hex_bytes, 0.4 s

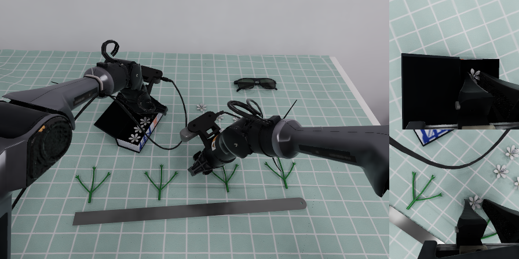R 44 525 320, -28 90 33, 77 0 64, 35. L -118 526 480, 12 93 34, 94 1 -35, 22. Camera 542, 3 78 63, 100 -4 0

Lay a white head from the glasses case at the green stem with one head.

6708335797EF83482BA3C8AE8D35868027E27EEE39
